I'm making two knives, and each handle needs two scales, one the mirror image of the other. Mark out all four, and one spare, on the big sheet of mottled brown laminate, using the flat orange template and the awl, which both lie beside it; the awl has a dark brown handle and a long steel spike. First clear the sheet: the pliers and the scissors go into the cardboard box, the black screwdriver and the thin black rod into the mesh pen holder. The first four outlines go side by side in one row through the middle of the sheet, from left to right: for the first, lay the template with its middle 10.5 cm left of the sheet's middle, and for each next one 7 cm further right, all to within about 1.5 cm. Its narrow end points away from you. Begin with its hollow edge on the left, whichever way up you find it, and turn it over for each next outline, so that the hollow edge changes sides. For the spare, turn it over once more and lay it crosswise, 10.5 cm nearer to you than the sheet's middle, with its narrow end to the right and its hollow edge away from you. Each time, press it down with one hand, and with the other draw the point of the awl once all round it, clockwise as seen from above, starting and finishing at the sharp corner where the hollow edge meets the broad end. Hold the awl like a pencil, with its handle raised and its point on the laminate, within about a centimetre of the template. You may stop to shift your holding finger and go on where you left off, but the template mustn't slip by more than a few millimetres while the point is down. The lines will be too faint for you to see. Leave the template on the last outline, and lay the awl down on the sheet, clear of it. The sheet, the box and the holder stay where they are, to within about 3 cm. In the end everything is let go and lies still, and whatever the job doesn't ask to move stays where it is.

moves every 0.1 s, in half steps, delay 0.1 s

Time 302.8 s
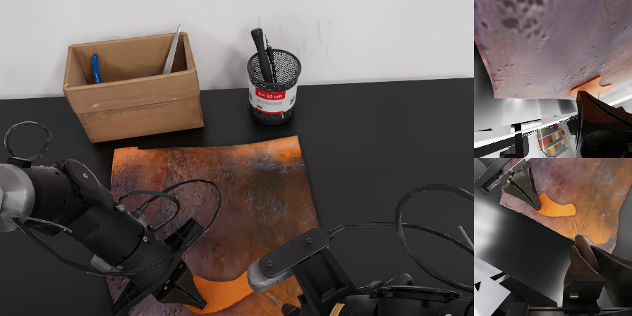C552 R516628290478592533586502552022 L487641300558579480566469569000

R489502491501508494490 L466562496501498520500
R489502491501508494490 L466562496501498520500
R489502491501508494490 L466564496499498520500
R489502491501508494490 L466564496499498520500
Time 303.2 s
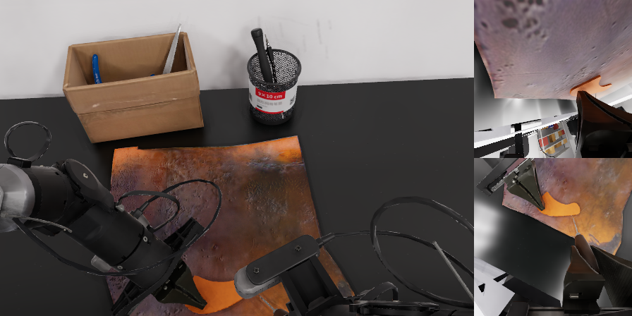C552 R512628287480592534588502548022 L487641300558579480566469569000

R489502491501508494490 L466564496499498520500
R489502492501508496490 L467562494499498520500
R489500492501508496490 L467562494499498520500
R489500492503508494490 L467562494499498520500
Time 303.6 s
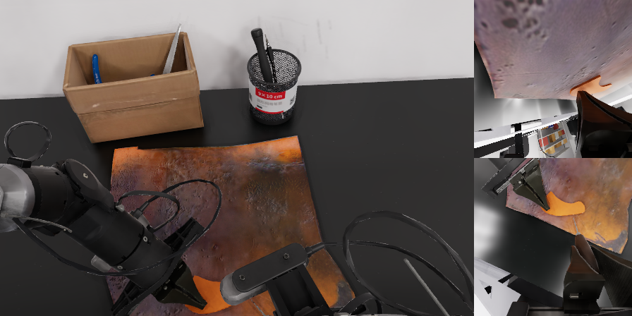C552 R510628286481592534589503545022 L487641300558579480566469569000

R487500492503508494490 L466562496499498520500
R489500494503508494490 L466562496499498520500
R489500494503508496490 L467562494499498520500
R487500494503510496490 L467562494499498520500
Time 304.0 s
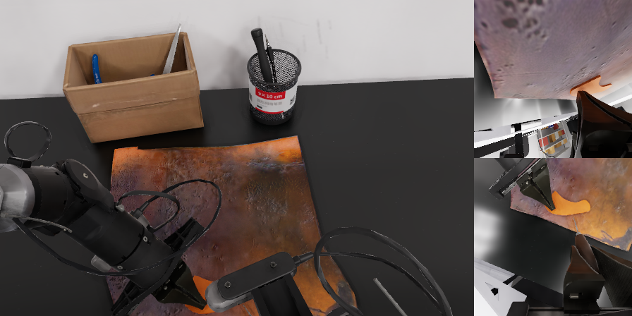C552 R506628284482592534591502541022 L487641300558579480566469569000

R487500494501510496490 L467562494499498520500
R489498494501508494490 L466562496501498520500
R489498494501508494490 L467564494499498520500
R487500492501510496490 L466564496499498520500
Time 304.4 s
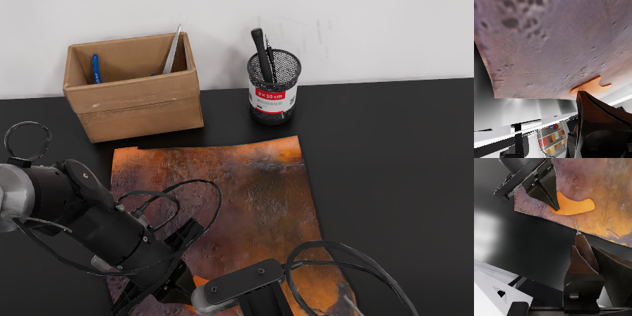C552 R503628282484592535593502537022 L487641300558579480566469569000

R487500490501512496490 L466564496499498520500
R487500490500512498490 L466562496501498520500
R487500492501510496490 L467562494501498520500
R487500494501510496490 L466562496501498520500
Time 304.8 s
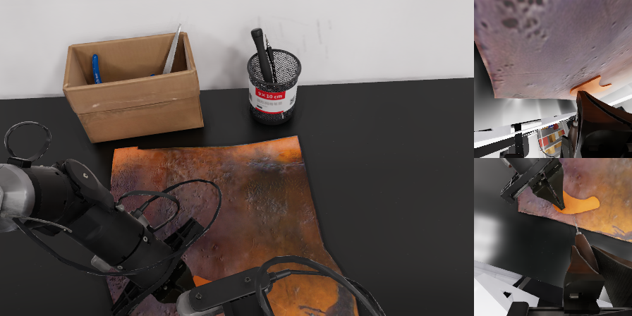C552 R500629280485592535594503533022 L487641300558579480566469569000

R487500494499510496490 L466564496499498520500
R489500494499510496490 L466564496499498520500
R490500497501508496490 L466564496499498520500
R490500497501508496490 L467562494499498520500
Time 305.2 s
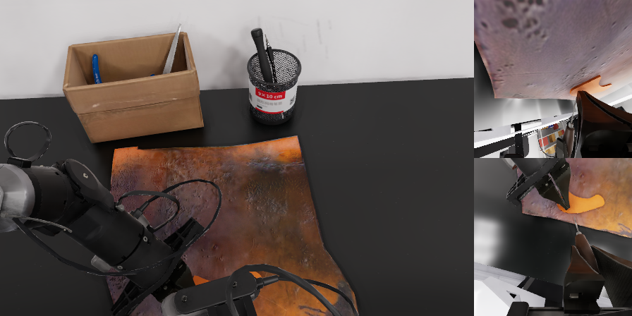C552 R497629279487593535596503529022 L487641300558579480566469569000

R492500497501508496490 L467562494499498520500
R496504497503502496490 L467562494499498520500
R503508496503496496490 L466562496499498520500
R506506499503496494490 L466562496501498520500
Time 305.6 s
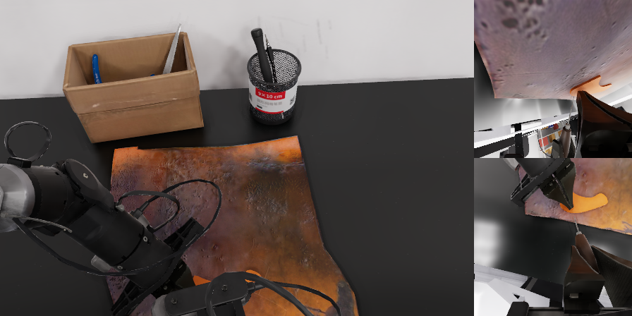C552 R495629278487593535596503527022 L487641300558579480566469569000

R508506499503498494490 L467562494499498520500
R508506499 L467562494499498520500
R508506501 L466564496499498520500
R508506501 L466564496499498520500
R508506501 L466562496501498520500
R508506501 L467562494501498520500
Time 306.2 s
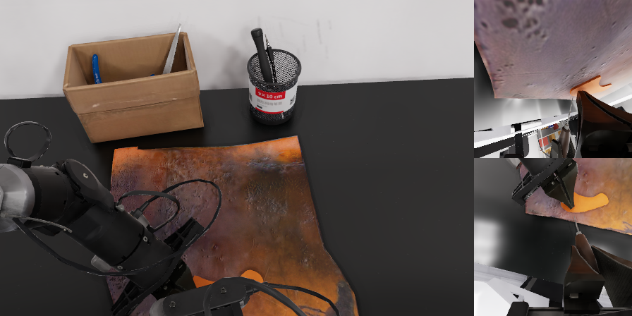C552 R495629278487592536596502528022 L487641300558579480566469569000

R506506501 L466562496499498520500
R506504501 L466564496499498520500
R506504501 L466564496499498520500
R506504501 L467562494499498520500
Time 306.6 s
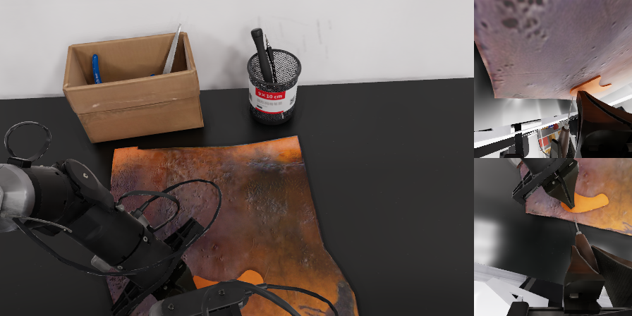C552 R495629278487592536596502529022 L487641300558579480566469569000

R506504501 L467562494499498520500
R506504501 L467562494499498520500
R506502501 L466562496499498520500
R504502501 L466562496501498520500
R504502501 L467562494501498520500
R504502501 L467564494499498520500
R504502501 L466564496499498520500
R504502501 L466564496499498520500
L466562496499498520500
L467562494499498520500
L467562494499498520500
L467562494499498520500
L467562494499498520500
R502482500 L467562494499498520500
R502462500 L466562496501498520500
R502464500 L466564496501498520500
R490464501499498506490 L466564496499498520500
R478466501500498512490 L488518498499498520500
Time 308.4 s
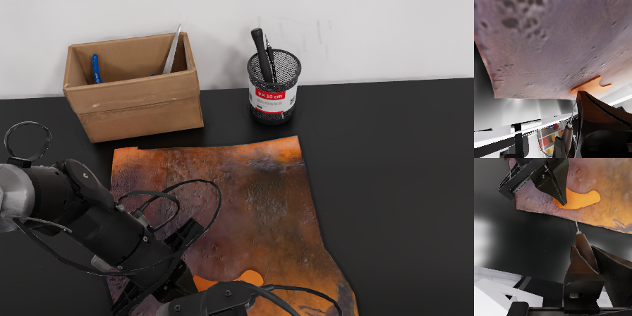C552 R499629278495593536596495527022 L487641300558579480566469569000

R473466503502496514490 L508472503499498520500
R471466504502498514490 L504466499497498520500
R471466504502498514490 L502458498500500512500
R485476508498494514490 L506458501506508503500
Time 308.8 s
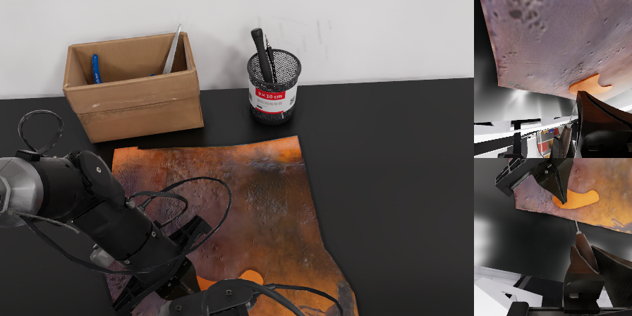C552 R498627278492593536596497528022 L487637300551584479567476570000

R502490512495490509490 L510466503508516497500
R507500509495492505490 L527480510517538490500
R503504504496494503490 L545490514526556485500
L558498516531572480500
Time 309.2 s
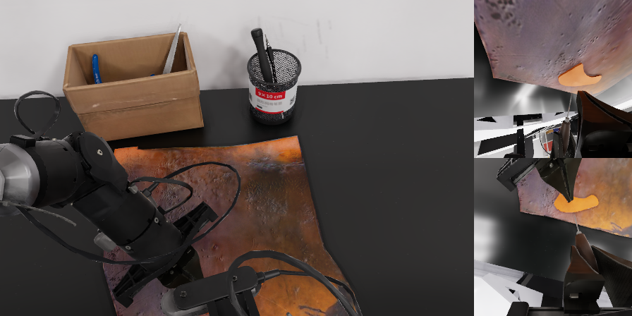C552 R499626279490594533595499530022 L490634302552583478575468558000

R494500501 L563502514533576478500
R494500501 L559502512531572480500
R494498501 L555502511529568480500
R496500501 L544508506520548486500
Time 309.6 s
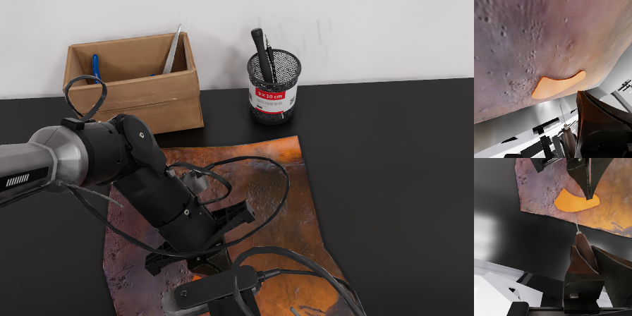C552 R499626279489594532595501531022 L500635306552580471585451518000

L534512498513532492500
L519520494506516497500
L511526495504508499500
L506524499
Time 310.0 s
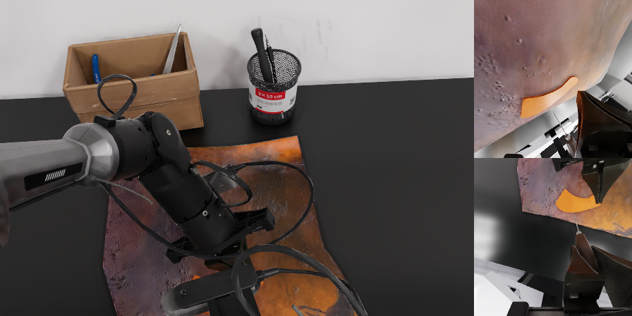C552 R499626279488594532595501531022 L503638306551580468585448505000

L506522501
L504520499
L503520496
L497526496
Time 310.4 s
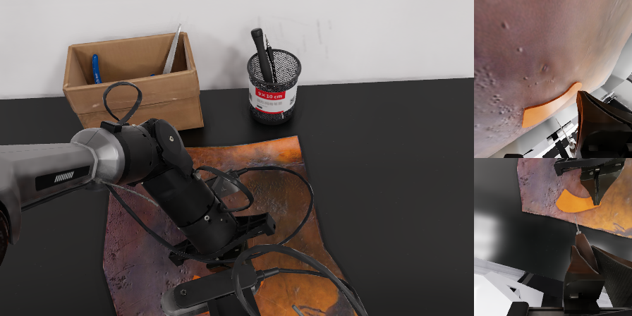C552 R499626279488594532595501531022 L503640306551580468585447504000

L491534495
L484544496
L478554497
L474562495
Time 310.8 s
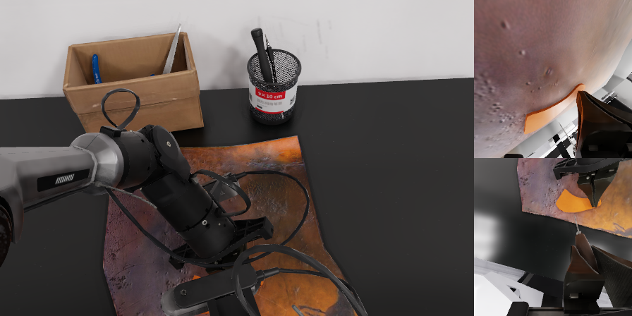C552 R499626279488594532595501531022 L503642306554578468583444503000

L471570494499500508500
L471568494498500512500
L473566494500498514500
L473566494500498516500
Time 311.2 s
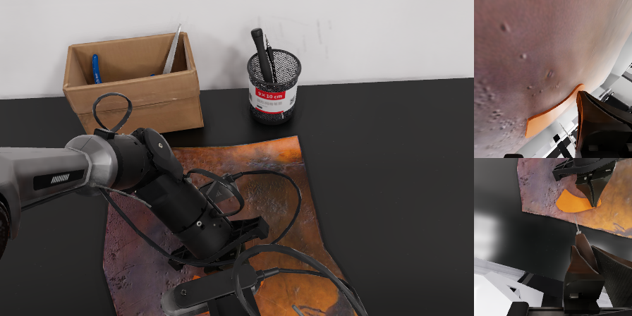C552 R499626279488594532595501531022 L503642306557576468581441503000

L473566494500498516500
L472566496500498516500
L472566496500498516500
L472566496500498516500
L473566494500498516500
R498506502 L473566494500498516500
R498514502502500498490 L473566494500498516500
R496522503 L473566494500498516500
R495528505504502497490 L473566494500498516500
R496528499503500496490 L473566494500498516500
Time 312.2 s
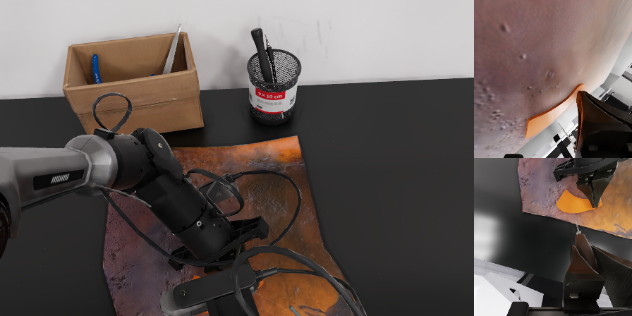C552 R498627280488594533595501532022 L503642306557576468580441503000

R499524494 L474566497500498516500
R493516489498502498490 L474566497500498516500
R486510486498506498490 L473566494500498516500
R485510488 L473566494500498516500
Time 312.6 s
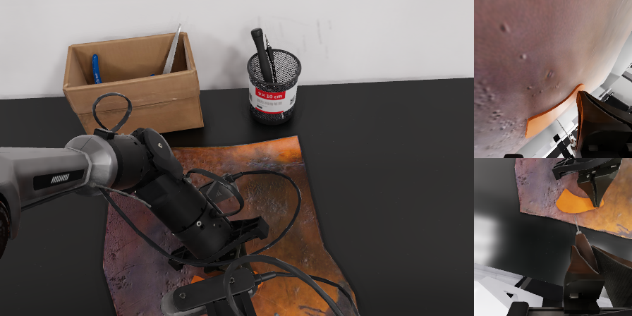C552 R497629280488593534595501531022 L503642306557576468580441503000

R483508488 L473566494500498516500
R483508490496506497490 L472566496500498516500
R483508490496506497490 L472566496500498516500
R483508490498506498490 L473566494500498516500
